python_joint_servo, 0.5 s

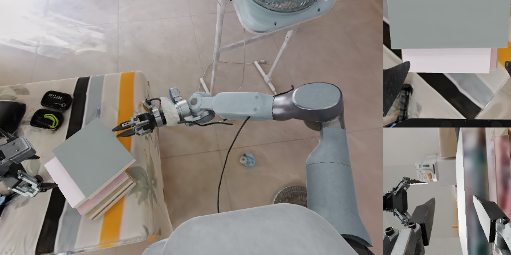R joints -154 -71 94 81 161 -36 -35, 416 246 161, -24 97 1, 1 2 -100, 46. L joints 46 63 2 -110 -79 12 68, 292 406 232, 16 -23 -96, -81 -59 1, 101. Camera 105 47 788, 42 -6 -90, -14 -99 0
right.servo_j([-2.680, -1.241, 1.645, 1.412, 2.802, -0.625, -0.619])
right.gripper.move(0.046)
left.servo_j([0.811, 1.103, 0.032, -1.923, -1.373, 0.213, 1.184])
left.gripper.move(0.101)

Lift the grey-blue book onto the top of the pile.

right.servo_j([-2.681, -1.317, 1.649, 1.467, 2.862, -0.514, -0.560])
right.gripper.move(0.047)
